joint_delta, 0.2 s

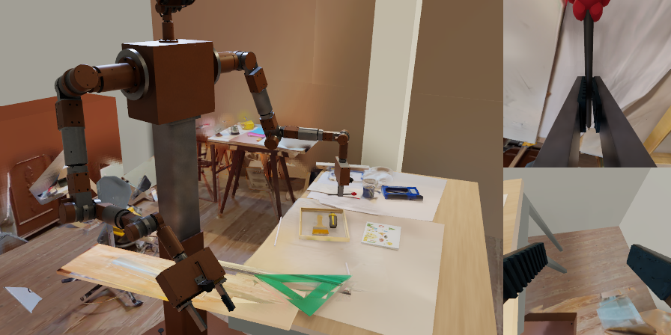R joints 110 -78 -85 -79 16 53 -7, 601 -396 147, 75 0 -67, -2 -100 -1, 88. L joints -93 -66 69 -78 -21 89 -16, 328 711 37, 0 0 -100, 63 -77 0, 5. Torso joints 457. Base. Camera 1259 -1034 873, -61 72 -34, 76 65 0

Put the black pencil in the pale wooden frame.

L501503495480498521497495 B500500500
